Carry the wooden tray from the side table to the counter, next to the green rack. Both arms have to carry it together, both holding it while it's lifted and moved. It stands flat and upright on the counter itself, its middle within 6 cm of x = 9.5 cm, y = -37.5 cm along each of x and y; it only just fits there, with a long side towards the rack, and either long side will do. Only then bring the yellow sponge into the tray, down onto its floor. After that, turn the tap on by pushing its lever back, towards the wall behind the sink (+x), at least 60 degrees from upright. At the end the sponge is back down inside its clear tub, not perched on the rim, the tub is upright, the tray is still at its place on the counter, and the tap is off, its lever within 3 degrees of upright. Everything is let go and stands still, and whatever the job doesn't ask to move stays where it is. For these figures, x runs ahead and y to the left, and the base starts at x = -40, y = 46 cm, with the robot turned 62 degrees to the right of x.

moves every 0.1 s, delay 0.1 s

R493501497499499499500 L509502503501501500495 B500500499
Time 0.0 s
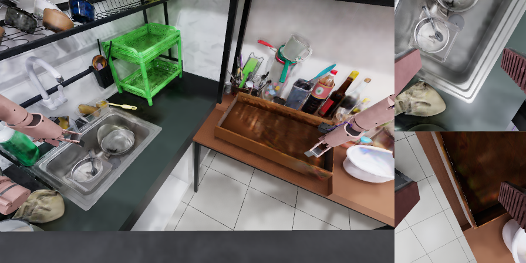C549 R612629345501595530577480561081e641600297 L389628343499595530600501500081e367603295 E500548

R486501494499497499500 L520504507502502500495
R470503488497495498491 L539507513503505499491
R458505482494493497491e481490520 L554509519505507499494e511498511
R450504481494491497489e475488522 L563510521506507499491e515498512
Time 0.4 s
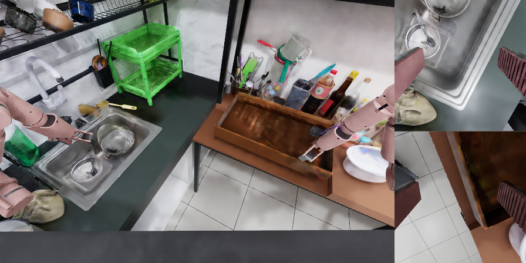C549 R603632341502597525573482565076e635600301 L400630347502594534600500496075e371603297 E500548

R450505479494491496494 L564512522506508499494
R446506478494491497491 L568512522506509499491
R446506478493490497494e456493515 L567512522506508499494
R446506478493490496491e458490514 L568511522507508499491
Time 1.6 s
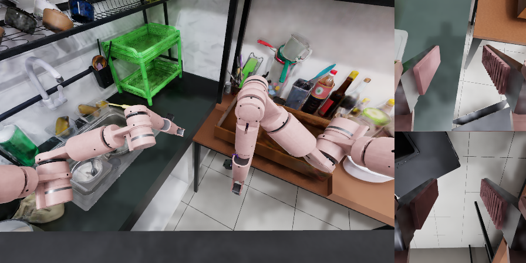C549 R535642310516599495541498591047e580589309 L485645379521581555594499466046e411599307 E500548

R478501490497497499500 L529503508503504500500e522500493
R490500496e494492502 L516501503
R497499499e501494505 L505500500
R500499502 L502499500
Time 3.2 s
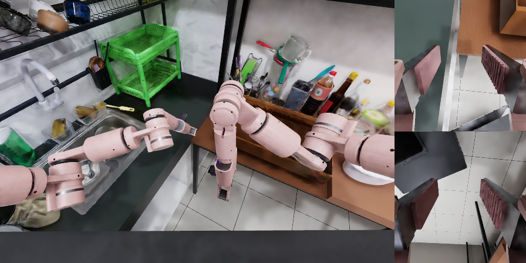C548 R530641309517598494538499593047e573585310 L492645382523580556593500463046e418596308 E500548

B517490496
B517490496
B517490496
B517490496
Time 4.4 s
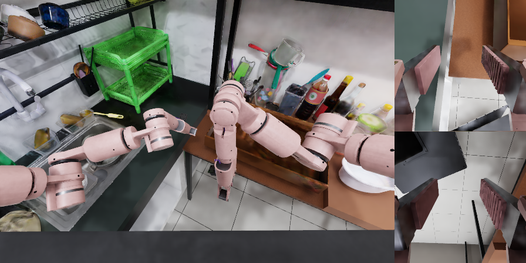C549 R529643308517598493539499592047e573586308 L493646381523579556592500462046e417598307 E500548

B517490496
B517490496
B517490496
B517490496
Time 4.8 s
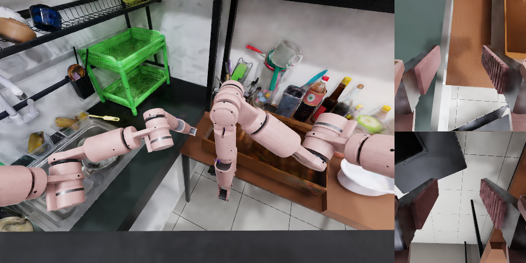C548 R529642308517598493539499592047e572586308 L493646382524579556592500461046e417597308 E500548

B517490496
B517490496
B517490496
B517490496
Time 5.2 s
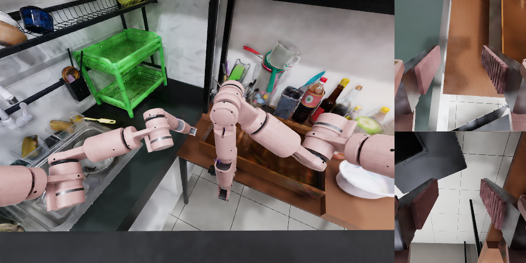C548 R530643308517598493539499592047e574586308 L494646381523579556592500462046e418598307 E500548

B517490496
B517490496
B517490496
B517490496
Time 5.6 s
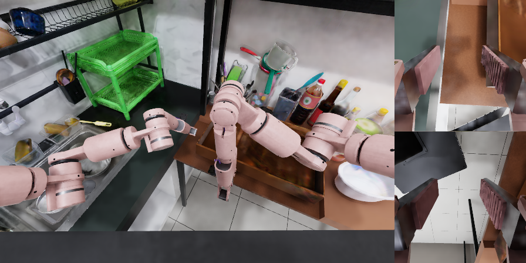C548 R532643314517598493539499592047e576586313 L496646387523579556592500462046e421598313 E500548

B517490496
B517490496
B517490496
B517490496
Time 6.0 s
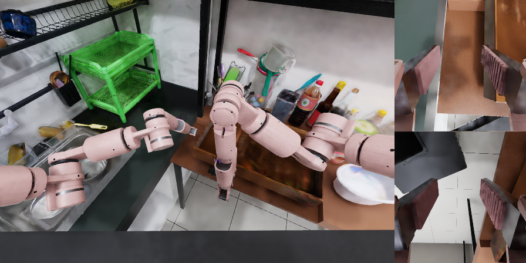C549 R532646304517598494538499593047e575590305 L494650377523579556593500463046e420601302 E500548

B517490496
B517490495
B517490496
B517490496
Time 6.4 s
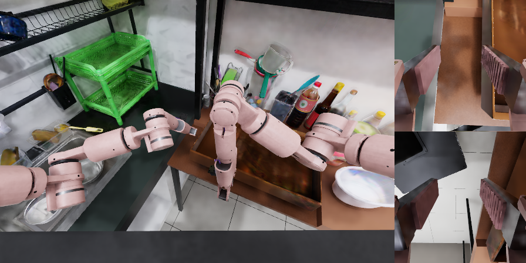C549 R533642309517598494537499593047e577586309 L496646382522579556593500463046e421597306 E500548

B517490496
B517490496
B517490496
B517491496
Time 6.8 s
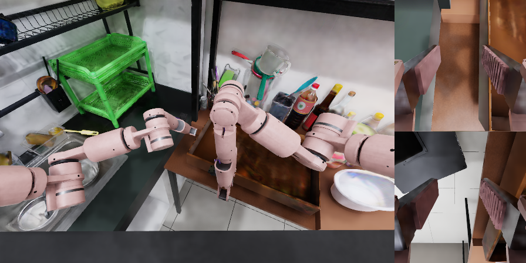C548 R532641310517598494539499592047e576585310 L495645384523579556593500462046e420596309 E500548

B517491496
B517491496
B517490496
B517490496
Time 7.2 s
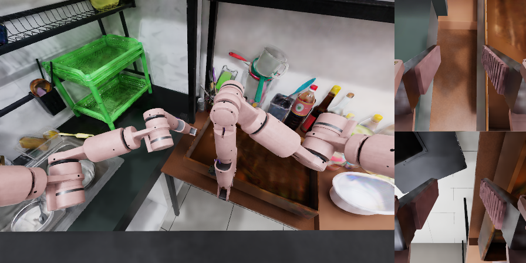C548 R530644309517598494539499592047e574587310 L493647383523579556593500462046e418599308 E500548

B517490496
B518490496
B518490496
B517490495
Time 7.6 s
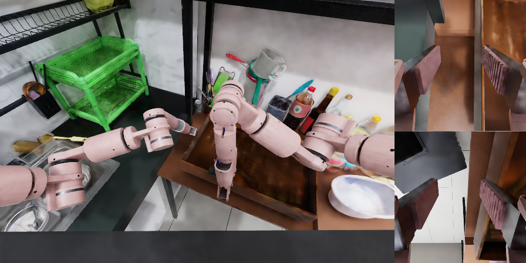C548 R532644309517598494538499592047e576588309 L495648382523579556593500462046e420600308 E500548

B517490496
B517490496
B517490496
B517490496
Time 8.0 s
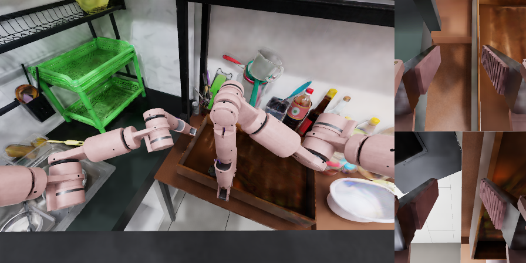C549 R531644308517598493539499592047e574587308 L494647381523579556592500462046e419599307 E500548

B517490496
B517490496
B517490496
B517490496
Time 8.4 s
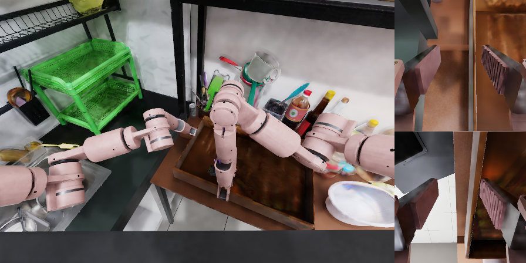C548 R529642308517598493540499592047e572586308 L493646382524579556592500461046e417597309 E500548

B517490496
B517490496
B517490496
B513493497
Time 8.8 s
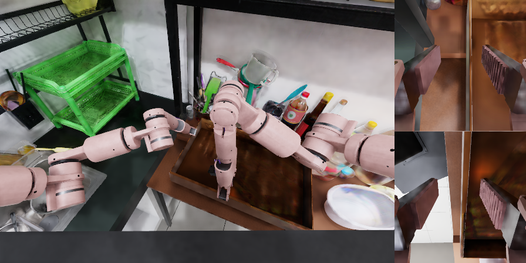C548 R527642306517598493539499592047e570586306 L491646380523579556592500462046e415597305 E500548

B509495498
B505498499
hold
hold
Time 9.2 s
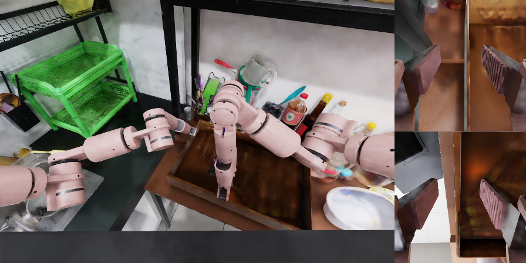C549 R531646308517598494539499592047e575590308 L494649381523579556593500462046e420601307 E500548

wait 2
R503506499500500500495 L503505503500500500495
R505513497500500500495 L506510507500500500495
R508524495500500500494 L510519512500501500494
R510532494 L514525515
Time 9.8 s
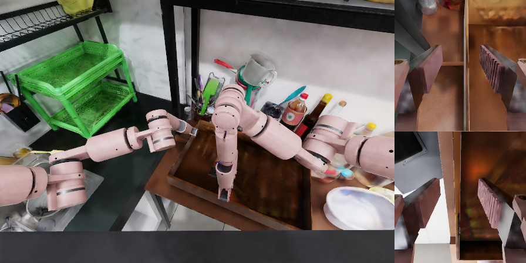C549 R532651307516598494538500592042e577593307 L497654384524579556592500461041e422600307 E500548

R509531495 L511524515
R507527497 L508521514
R505525497 L506520514
R505524497 L506519514
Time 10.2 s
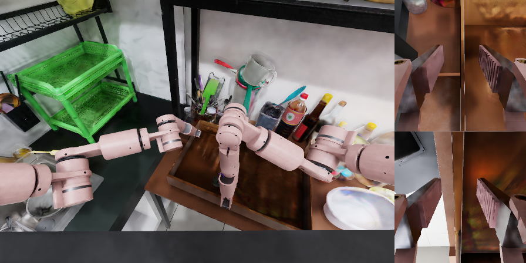C549 R535663305516599494539500592040e582599304 L501664391524579556592500461040e427596307 E500548

R504518498 L504513510
R503513499 L503508506
R501506500500501500461 L502504503500500500460
R501502499500501500461 L500501501500500500460
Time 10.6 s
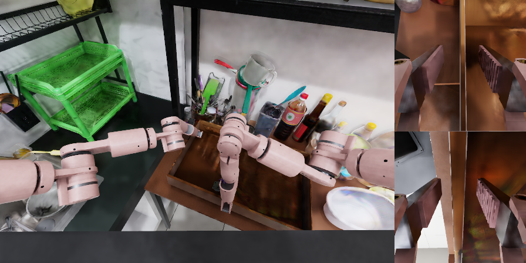C549 R536668305516599494539500592034e584601303 L502668394524579556592500461034e431593307 E500548

R500500500500500500473 L500500500500500500473
R500500500500500500491 L500500500500500500492
R500500500500500500491
R500500500500500500491
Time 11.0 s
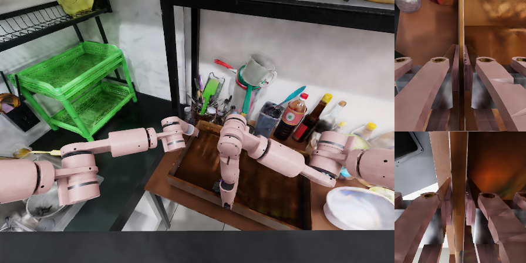C549 R536668305516598493539500592010e584601303 L503668394524579556592500461004e431593308 E500548

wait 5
R500497500 L500497500
R500493500 L500493500
R500485500 L500485500
R500479500 L500479500
R497480496500498500491 L493479494501498499497
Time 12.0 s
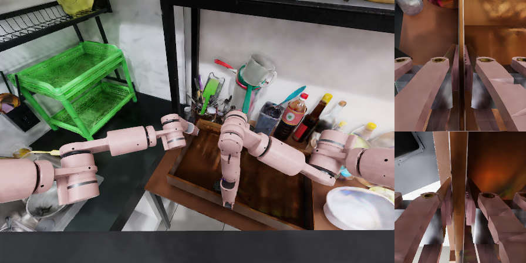C549 R537664304516598493539500592010e583600303 L502664393523580556592500461004e430594308 E500548

R495482491500496500491 L486481487501496500497
R493486485500494500491 L476487477500494500497
R492490480500493500491 L470490470500493499497
R491493479500492500491 L466494466500492499497
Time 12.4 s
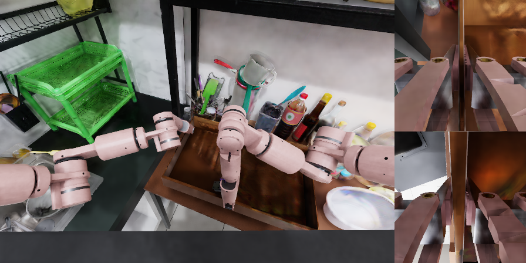C549 R535658300517598494532500595010e580598304 L494656386519579558595501468004e423600306 E500548

R489494480500492500491 L465496465500492500497
R487496482500492500491 L464497467500491500496
R486497484500492500491 L462498468500491500496
R485499486500491500491e486491498 L461500470499491499496e487525471
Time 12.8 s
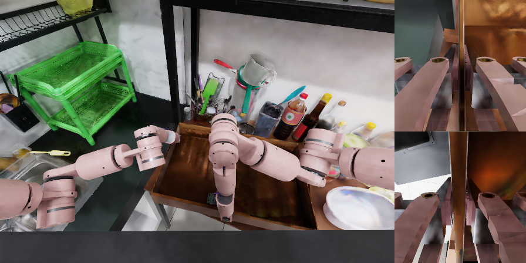C549 R530655292518598496520500598010e574597301 L479654372511579560598501480004e414611298 E500548

R484500488500491500491e486490498 L460502470499491499497e489525467
R484499491501491500491 L459502470500490499496
R483499492500490500491 L459501472500490500496
R481499493500490500491 L459501472500491500496
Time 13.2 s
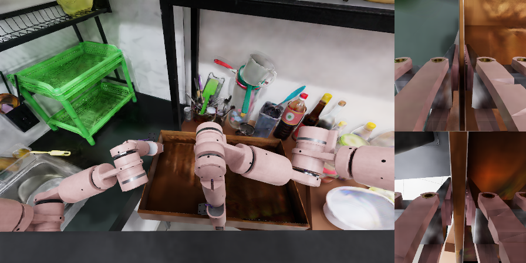C549 R523655287518598499506500600010e567593299 L461654359503579561600501494005e408620286 E500548

R480500495500491501491 L458502472500491500496e489516467
R480500496500491501491 L458502473499490500496e492515463
R480499497500491500491 L458502472499490499496
R480499498500491500491 L461501474500490499496
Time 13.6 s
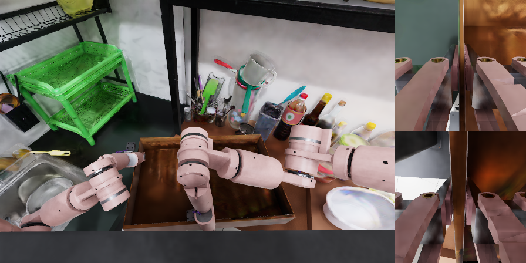C549 R514655285517599501490501599010e560589296 L441654346494579561600501510005e402626273 E500548

R481499499501491500491 L463501476500491500496
R487499499501494500491 L474501483500494500496e499506472
R491499499500496500491 L484501489500496500496e506505473
R496500500 L492502493
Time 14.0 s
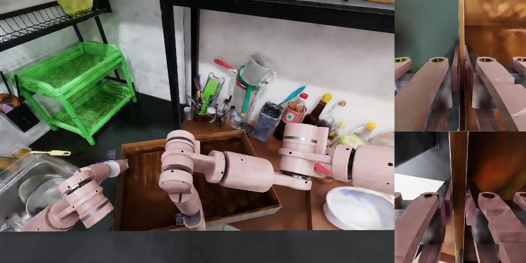C549 R508655285517598503480500598011e556586294 L430654339487579560598501520005e399629264 E500548

L499501498
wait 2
B501503505
B501507511
B502510516
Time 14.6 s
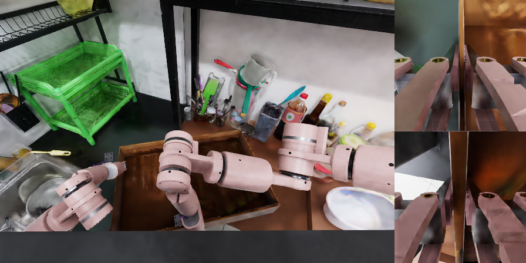C549 R508655285517598503479500598011e554585294 L429655338487579560598501520005e398629261 E500548

B503513516
B503514519
B503514520
B503515520
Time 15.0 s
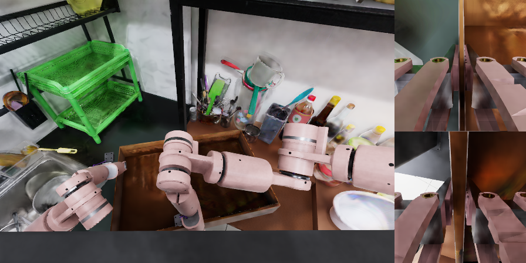C549 R506654284517598504478500598011e553584293 L426653336486579559598501522005e397628259 E500548

B503514520
B503515520
B503514521
B503515521
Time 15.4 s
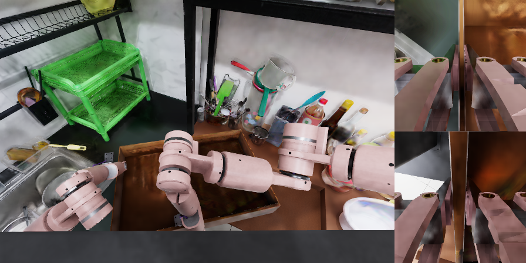C548 R503655287517598503479500598011e550585296 L424655340486579560598501521004e395629263 E500548

B503514520
B503514520
B503514520
B503514520
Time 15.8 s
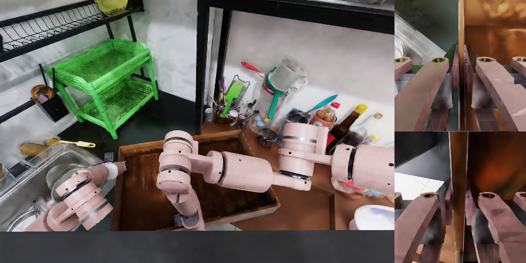C548 R506651286517598504478500598011e553581295 L427650339486579560598501521004e398625261 E500548

B503515521
B503515521
B503515520
B503514520
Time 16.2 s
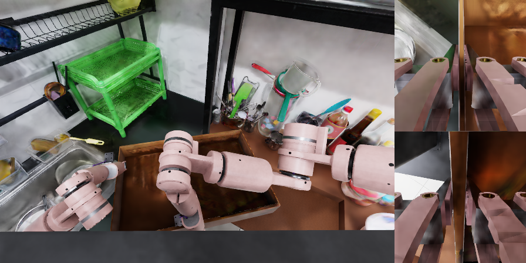C548 R504652284517598504478500598011e551581294 L425651336486579559598501522004e396625259 E500548

B503514520
B503514520
B503514521
B503514520
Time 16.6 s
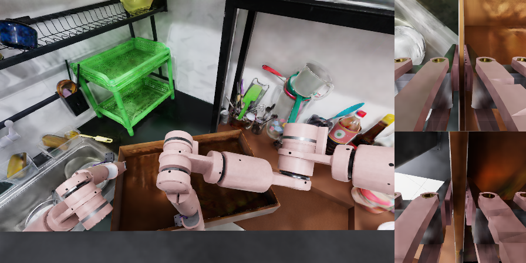C548 R506652284517598504478500598011e553582293 L427652337486579560598501521004e398626259 E500548

B503514521
B503514520
B503514520
B503514520
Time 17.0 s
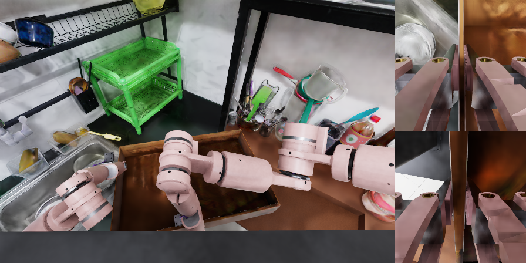C549 R508653284517598504478500598011e555583293 L428652336486579559598501522004e399627258 E500548

B503514520
B503514521
B503514521
B503514521
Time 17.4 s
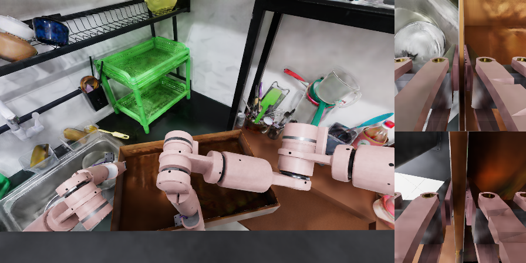C548 R507651285517598504477500597011e555581295 L428650337486579559597501522004e400625259 E500548

B503514520
B503511514
B502507509
hold
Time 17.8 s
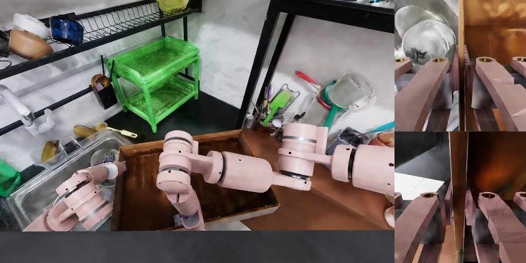C548 R506654285517598504477500597011e553584294 L426654336485579559597501523004e398628258 E500548

hold
hold
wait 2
R500500504500498500491 L496500498500498500496
R500500507500496500491 L493500496500496500496
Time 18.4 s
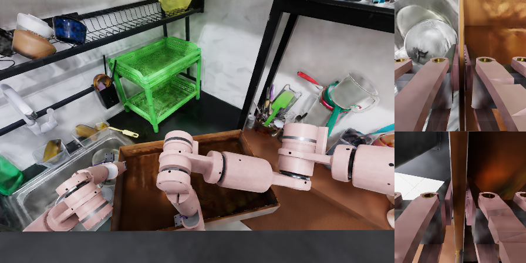C548 R508652287517598504478500598011e555581296 L428651339486579560598501522004e400626261 E500548

R500500513500493500491 L487500492500492499497
R500500519500490500491 L482500488500489500497e514502478
R500500524500487500491 L480500486500487500497e518501474
R500500526500486500491 L480501484499486499497
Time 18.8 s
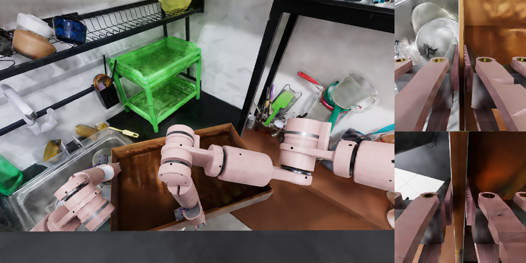C548 R507652294516598506464500593010e556579299 L421651335477579557593502536004e404626257 E500548

R500500528500487500491 L482501485500486499497
R500500529500487500491 L484501486500486500497
R500500531501487500491 L487501487500486500497e518498486
R501500533501487500491 L490500489500487499497e519497488
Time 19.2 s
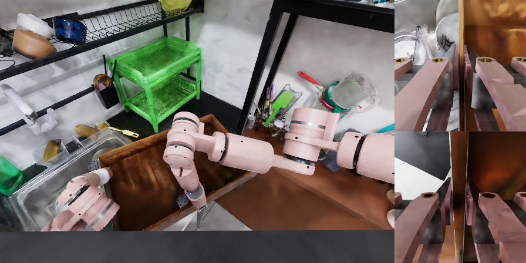C548 R507652307514598509446500584011e559576303 L414651329466579551585502553004e409625252 E500548

R503500536500487499491 L494500491500486499497
R504500538500487499491 L498500495501487500497
R505499539500487500491 L501500497501487500497
R505500540500488500491 L503500498500487500497
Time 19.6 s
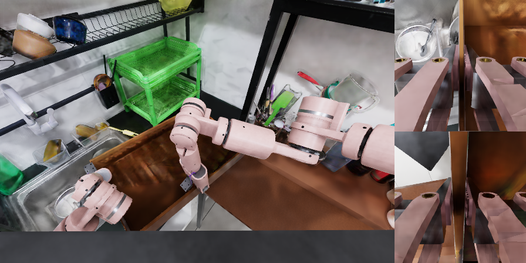C548 R508652322513598512431500572010e561572308 L413651326457579544572501569004e417624251 E500548

R505500538500489500491 L504500499500488499497e514496515
R504499535500489500491 L504499499500489499497e510496517
R502500526500492500491 L504498501501492500497
R501500517500495500491 L503499501501495500497
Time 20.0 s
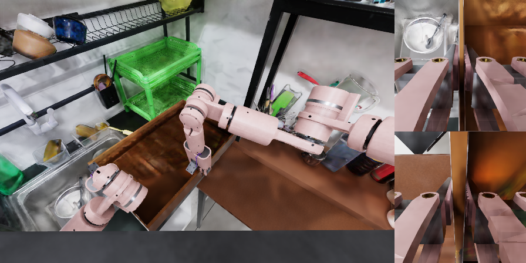C548 R509652335511598513421500562010e563569311 L414651325451579537562502578004e422622255 E500548

R501500508
R501499502 Le498501505
Le497501505
hold
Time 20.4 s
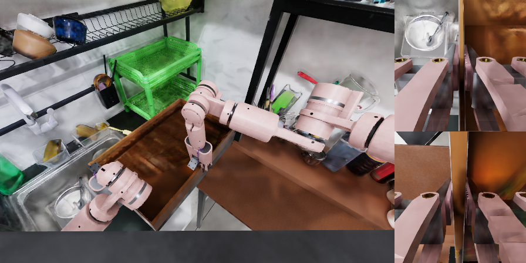C548 R510652338511598514419501559010e563568311 L415651325450579535560501580005e423622256 E500548

hold
hold
hold
R501500502 L501500502
R502500504 L502500504
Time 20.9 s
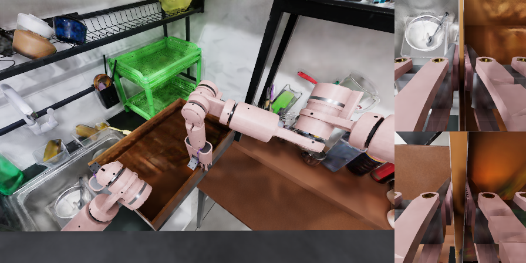C548 R510652338511598514419501559010e564568312 L415651325450579536560501580005e424621257 E500548

R508501512 L509500512
R514501520 L514501519
R521500528 L520500527e508492532
R525500533 L524500533e508489540
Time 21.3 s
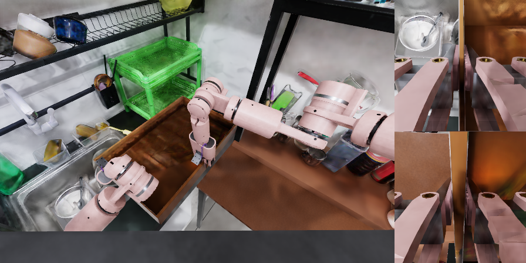C548 R515652346511598513419501559011e568568314 L421652332451580535559501581004e427619264 E500548

R526501535 L525498537
R526501535 L525498536
R527500535 L525499535e511480538
R527500535 L526498536e508478542
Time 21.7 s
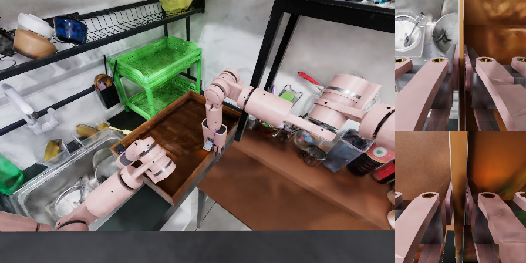C548 R526653360511598513419501559010e573566318 L432652347451580535559501581004e432612278 E500548

R526500535 L524497537
R526500535 L525497536
R523503530 L522500532e511470533
R520506526 L519502528e507470532
